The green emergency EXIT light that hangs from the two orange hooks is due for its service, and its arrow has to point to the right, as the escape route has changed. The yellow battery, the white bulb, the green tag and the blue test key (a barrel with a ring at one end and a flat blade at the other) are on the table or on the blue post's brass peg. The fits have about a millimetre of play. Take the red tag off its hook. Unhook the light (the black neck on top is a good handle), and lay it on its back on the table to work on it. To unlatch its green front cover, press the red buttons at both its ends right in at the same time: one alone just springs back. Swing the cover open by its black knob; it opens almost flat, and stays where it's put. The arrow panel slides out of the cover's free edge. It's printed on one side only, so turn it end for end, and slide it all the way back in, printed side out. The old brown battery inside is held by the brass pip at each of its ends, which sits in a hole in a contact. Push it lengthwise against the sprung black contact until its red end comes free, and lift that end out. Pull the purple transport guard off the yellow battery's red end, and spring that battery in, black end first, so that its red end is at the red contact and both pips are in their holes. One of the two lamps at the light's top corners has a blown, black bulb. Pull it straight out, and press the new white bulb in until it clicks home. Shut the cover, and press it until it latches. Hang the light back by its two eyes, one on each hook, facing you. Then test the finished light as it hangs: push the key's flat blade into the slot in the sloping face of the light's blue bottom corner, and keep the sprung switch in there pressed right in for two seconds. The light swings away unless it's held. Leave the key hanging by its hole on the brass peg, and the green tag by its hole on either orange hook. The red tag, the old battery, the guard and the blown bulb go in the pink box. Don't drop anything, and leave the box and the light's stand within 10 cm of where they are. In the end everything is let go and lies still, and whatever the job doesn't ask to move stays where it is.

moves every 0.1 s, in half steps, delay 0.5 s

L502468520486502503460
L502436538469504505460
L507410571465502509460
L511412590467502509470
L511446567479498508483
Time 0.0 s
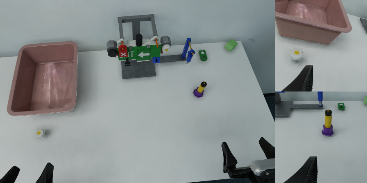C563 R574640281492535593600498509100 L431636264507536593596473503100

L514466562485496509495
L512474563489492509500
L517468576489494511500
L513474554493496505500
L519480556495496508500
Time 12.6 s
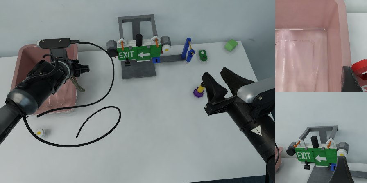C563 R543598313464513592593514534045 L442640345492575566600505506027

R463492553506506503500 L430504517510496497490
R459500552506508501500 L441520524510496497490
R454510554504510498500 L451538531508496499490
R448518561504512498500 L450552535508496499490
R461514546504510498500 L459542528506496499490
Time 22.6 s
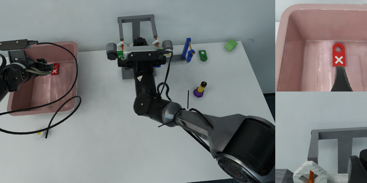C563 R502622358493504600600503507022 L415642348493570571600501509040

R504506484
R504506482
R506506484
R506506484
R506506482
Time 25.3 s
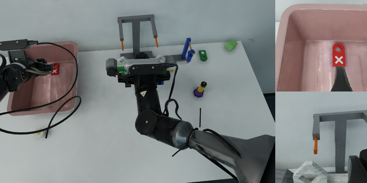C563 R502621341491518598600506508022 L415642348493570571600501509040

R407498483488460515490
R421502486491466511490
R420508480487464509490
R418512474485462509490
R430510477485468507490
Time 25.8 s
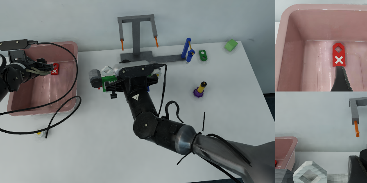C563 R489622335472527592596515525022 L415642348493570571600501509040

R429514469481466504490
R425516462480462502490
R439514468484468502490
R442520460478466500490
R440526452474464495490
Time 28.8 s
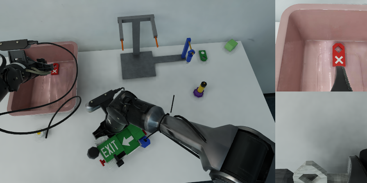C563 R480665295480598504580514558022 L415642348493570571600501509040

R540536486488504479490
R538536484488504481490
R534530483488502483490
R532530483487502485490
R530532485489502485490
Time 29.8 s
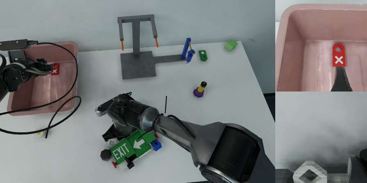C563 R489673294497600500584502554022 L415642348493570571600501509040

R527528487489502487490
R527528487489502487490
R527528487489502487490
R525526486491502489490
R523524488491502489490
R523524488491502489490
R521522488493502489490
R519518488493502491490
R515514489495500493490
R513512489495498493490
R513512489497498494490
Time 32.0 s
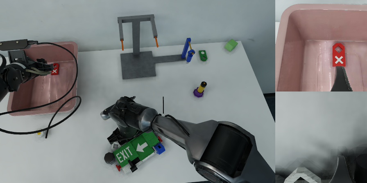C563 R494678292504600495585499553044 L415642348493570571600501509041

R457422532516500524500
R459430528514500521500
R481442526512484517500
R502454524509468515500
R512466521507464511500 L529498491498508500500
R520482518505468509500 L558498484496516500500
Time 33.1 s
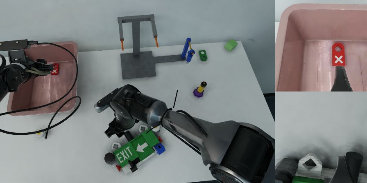C563 R490665297493600502574504567044 L415641347494570571600501508041

R513494511503480508500 L567502471496520504500
R513494511505480509460 L567502469496520504500
R515494512505478509460 L570502463496522504500
R519496512505474509472 L581502454494524503500
R513496511505480509492 L566502464496520502500
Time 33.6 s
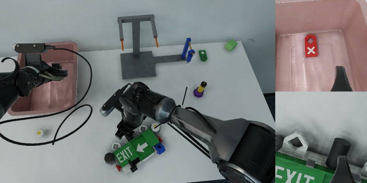C563 R496665298494600499560505580044 L430641342503573569600501496041

R513496511505480509500 L564504460496518502500
R515496510505478509500 L567508454494520503500
R519496510505474509500 L576508445494524503500
R513494511505480509500 L559506458494520503500
R513494509505480509500 L555510453494520503500
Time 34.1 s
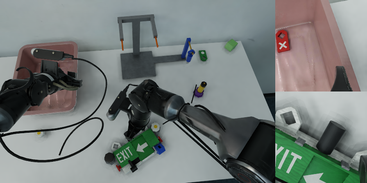C563 R501666298493600496544507589000 L444640335511574566598502481041

R515496510507478509500 L556514445493522505500
R521496508507474509500 L565518434491524505500
R515496510507480509500 L552516447492520503500
R513496509505480509500 L546520446491520505500
R515496508505478509500 L544524438491522505500
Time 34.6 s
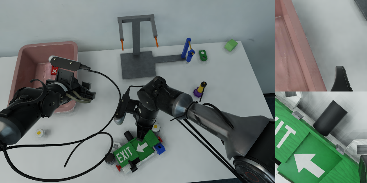C563 R505666298492599494528508596000 L456641327518576562595503469041

R520498506505476509500 L552528427489524507500
R515498508507482509500 L542522442489518505500
R513498507507482509500 L536524439489518505460
R515498508507478509500 L533530433489520507460
R520498506507474509500 L534536421487524509475
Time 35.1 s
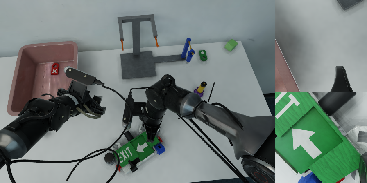C563 R509666297491599492510509599000 L466643316524579556590503456041

R515496508507482509500 L526528438489520507495
R516496506507482509500 L522528436489520507500
R516498506507480509500 L521532428487520509500
R520500504507474511500 L524536416485522511500
R516498506507480509500 L519530434489518509500
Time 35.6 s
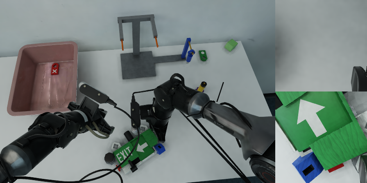C563 R514667296490599491492509599000 L474648303528584547583503444003

R516498506507480509500 L511528433489520509500
R516498504507480509500 L507530426489522509500
R520500502507478511500 L508534418487524511500
R516500504507482509500 L507530430489520509500
R512498505507484509500 L502524438491518509500
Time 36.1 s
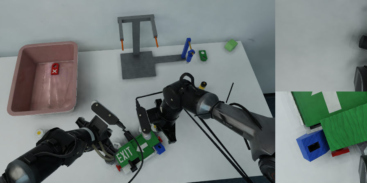C563 R518667295488599489474508596000 L478654289530589536574502433000

R510498505507488507500 L499520446491516507500
R510498505507490507500 L499518450491514507500
R507498507507492507500 L498518456493514507500
R505498507507494507500 L498514462493512505500
R503498508507496507500 L497512468495510506500
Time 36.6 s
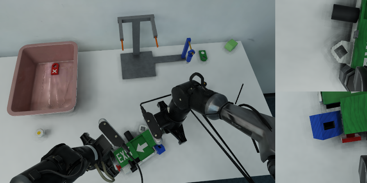C563 R522667294487598487458506591000 L480659275529592526565501424000

R503500508506496505500 L499512472495508506500
R503500508506498505500 L499512474496508504500
R503498508506498505500 L496510476495508506500
R503500506506498505500 L496510476495508506500
R501498508506500505500 L500508478496506504500
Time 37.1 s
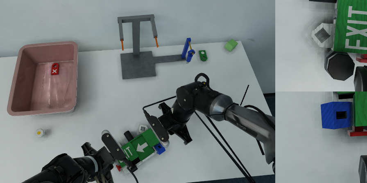C563 R524667293485598487449504586000 L479662268528594521559500419000

R499498508506502505500 L498508484498504504500
R499498508506504505500 L499506488
R499498510506504505500 L499504492
R499498510506506505500 L499504494
R497498508504504502500 L499504494
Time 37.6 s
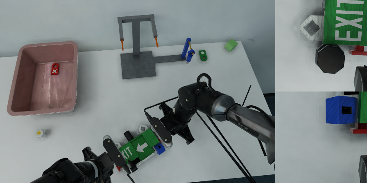C563 R525667293485598487445503584000 L479663264527595518556500417000

R498498504 L499504494
L498502496
L498502498
hold
hold
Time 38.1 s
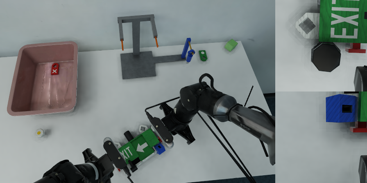C563 R525667293484598489445501584000 L479663263527595517555500417000

hold
R494526495 L498526500
R491548491 L498544500
R489556491 L500548502
R485550486 L506546505500502498500
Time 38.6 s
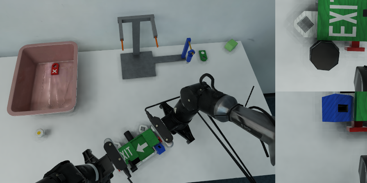C563 R525667294483598490446499584000 L479664262526595517555500416000

R481538486 L507540507
R485526486 L507530507
R485518486 L511518511
R485512484 L517510516
R487510487 L515506516
R487510485 L516500518504498496500
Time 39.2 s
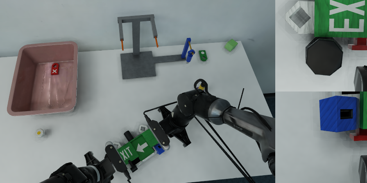C563 R523674293482598491448498585000 L479671261525596515553500415000

R487510485496500500500 L518496518505498494500
R485510484 L518496518505500494500
R489510487 L520494520507500495500
R493508487 L522494520507500495500
R495508489 L522492522507500495500
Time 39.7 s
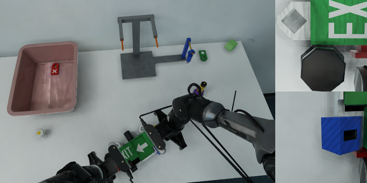C563 R521675291482598491447498585000 L480674262525596515553499415000

R495510489 L520492520507500495500
R495508489 L518492520507500495500
R495508489 L518492518507498495500
R497508492 L518492518507498495500
R497506494 L518492520507500495500
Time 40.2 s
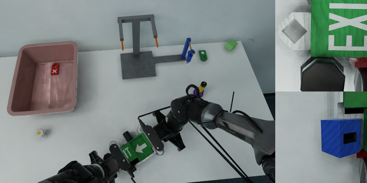C563 R519675290482598491447498585000 L481674263526595515553499415000

R497504494 L516492518507500495500
R498502496 L513494515505500494500
L511494513505498494500
L511494513504498496500
L507494511
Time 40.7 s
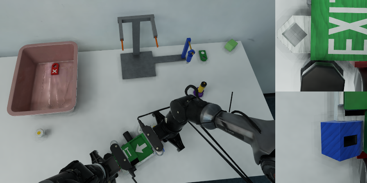C563 R519676290482598491447498585000 L481674263526595515553499415000

L507494511
L507494511
L507494511
R515498510 L494494501
R530496519 L479496490500500500500
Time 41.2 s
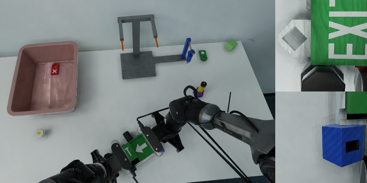C563 R519676289482598490447499585000 L482675263526595516553499415000

R536480522 L473480487
R532462521 L472464481
R515434514502508496500 L468436475496492500500
R499410512507518495500 L461420464492484501500
R485420507511532493500 L450434455488472501540
R480442502511540491500 L442456452486464501540
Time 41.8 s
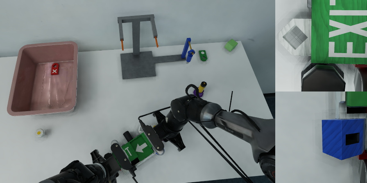C563 R520676290482598489447500585000 L482674264527595517553500415000

R476460502511546491500 L441476450486458499540
R474466503513548493500 L437490447484458496531
R472468503515548495500 L435498451484458496517
R470468503514548499500 L434502453486458497506
R468468503516550502500 L436504455486456495500
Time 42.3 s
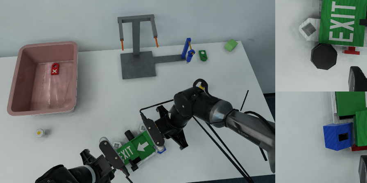C563 R520665289484598490457502590000 L480658263533592523562498421022

R468470501516550504500 L434506457486456495500
R466472501516550506500 L436510461487458493500
R466474501516550506500 L435514463487458493500
R468476497515550508500 L447520469488472499500
R468478497515548510500 L458526476489484507500
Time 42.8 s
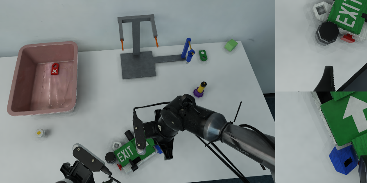C563 R514662284488599497488502599000 L474650258536588530581487443062

R469478493515548512500 L466528479491496513500
R471482489513548511500 L470528481493498513500
R473486485511550511540 L470528481493498513500
R475488485511550513540 L470526481493498513500
R476490483511548515529 L475522485493500511500
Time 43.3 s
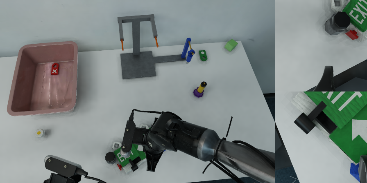C563 R509660279491599505522497598000 L467647255538585537591474466062

R476490481511548515509 L485512490495500508500
R478490484511544515500 L492506495
R479488488509538515500 L496502498
R483488492509532515500
R486488503509520513500
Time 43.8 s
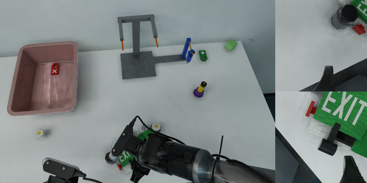C563 R504659271490599512553495584036 L465649254534587536592477468062

R487488505509516511500
R487488507507514511500
R487488505507516513500
R488490503507516513500
R488490501507514513500
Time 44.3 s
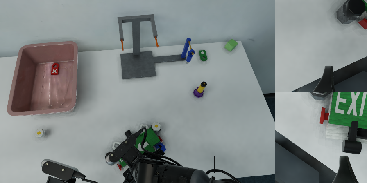C563 R501660264490598517575496566040 L463650253532588535592479468062

R487488505507512511500
R489486511507506509500
R490486515507502509500
R490486517507500507500
R490486517507500507500
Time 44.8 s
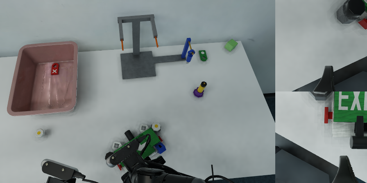C563 R500661261489598519582498557040 L463650253532588535592479468062

R490486517507498507500
R492486515505498507500
R493490509
R497496506
R499498506
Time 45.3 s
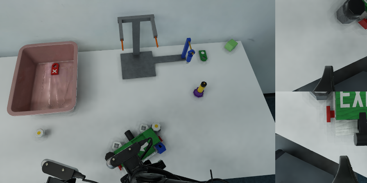C563 R499661260488597520585499553040 L463650253532588535592479468062

R500500504
hold
hold
hold
R499514508
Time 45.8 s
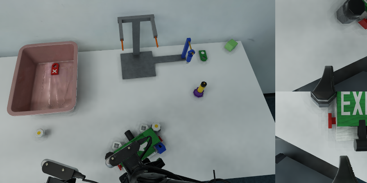C563 R498659262485596523584500554040 L463650253532588535592479468062

R498528516
R500534518
R503540514498500496500
R505538509
R504534504
R504526502
R504524502
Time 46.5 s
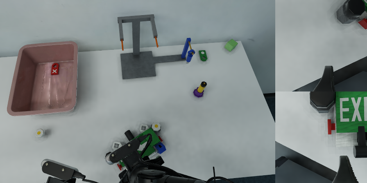C563 R497660264484596523585502553040 L463650253532588535592479468062

R506526503
R506528503
R504528500
R504524500
R506518499
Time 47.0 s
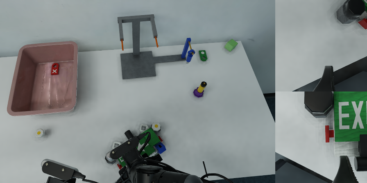C563 R497665266484596523585502553040 L463650253532588535592479468062

R508514499
R508512499
R506512499
R506512497
R506510497500502496473
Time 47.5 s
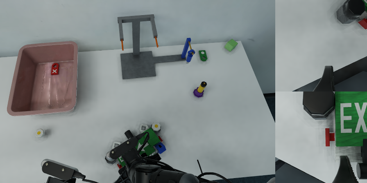C563 R496667267484596523584502554040 L463650253532588535592479468062

R504506498500502498473
R502504498500500498486
R502502498500500498494
R502502498500500500494
R502502498500500498494
R502502498500500498504
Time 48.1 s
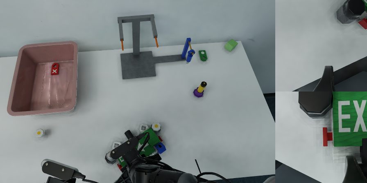C563 R497668267485596523585501553024 L463650253532588535592479468062

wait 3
R497476506
R493450513
R485432525
R479420534
R471420547
R467426553
R464438561
R462452562
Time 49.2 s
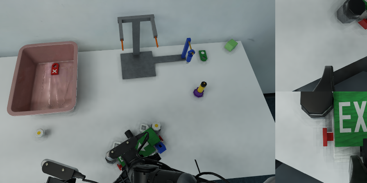C563 R497666267487596523585499553020 L463650253532588535592479468062

R459470566
R457486568
R457504566
R460518562498498500500
R464532555
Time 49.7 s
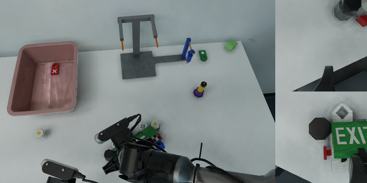C563 R491654276486596523585500552020 L463650253532588535592479468062

R467542549
R479534530
R486538521
R491538513
R491538513
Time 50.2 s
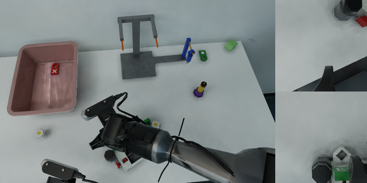C563 R481652291485596525585500552020 L463650253532588535592479468062

R493532507496498500500
R496526504
R496520502
R496518502
R498518502
